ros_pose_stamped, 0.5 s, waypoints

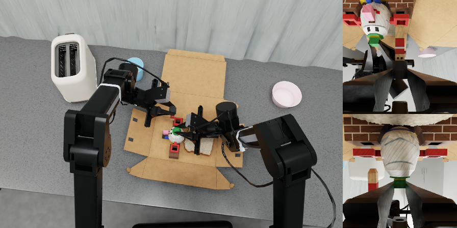R 368 16 100, 13 93 -34, -99 14 0, 18. L 421 39 157, -13 -85 -51, 99 -15 0, 24. Camera 60 52 956, 40 -2 -92, -2 -100 1
right_pose: {position: {x: 0.3683, y: 0.0161, z: 0.1005}, orientation: {x: -0.536, y: 0.617, z: 0.378, w: 0.434}}
right_gripper: {position: 0.0178}
left_pose: {position: {x: 0.4211, y: 0.0392, z: 0.1568}, orientation: {x: 0.658, y: 0.566, z: -0.377, w: 0.324}}
left_gripper: {position: 0.0235}

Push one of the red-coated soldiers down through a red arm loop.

right_pose: {position: {x: 0.3685, y: 0.0162, z: 0.1006}, orientation: {x: -0.536, y: 0.617, z: 0.378, w: 0.435}}
right_gripper: {position: 0.0000}
left_pose: {position: {x: 0.4192, y: 0.0173, z: 0.1528}, orientation: {x: 0.663, y: 0.563, z: -0.373, w: 0.322}}
left_gripper: {position: 0.0000}
